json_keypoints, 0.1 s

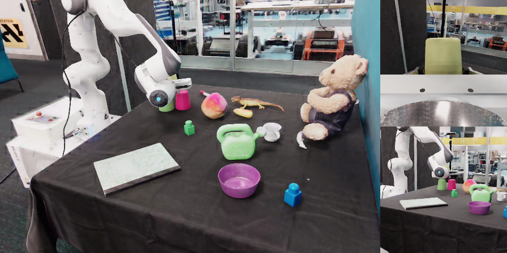R 371 118 140, -38 92 -12, 92 39 7, 71. Camera 1005 -912 538, -42 78 -46, 90 44 -7
{"arm": {"points": [417.1, 8.5, 153.7, 329.4, 100.4, 136.3, 412.5, 136.2, 143.0]}}

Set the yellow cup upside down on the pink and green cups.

{"arm": {"points": [427.5, 34.6, 145.8, 330.8, 116.9, 133.1, 406.3, 159.9, 133.5]}}
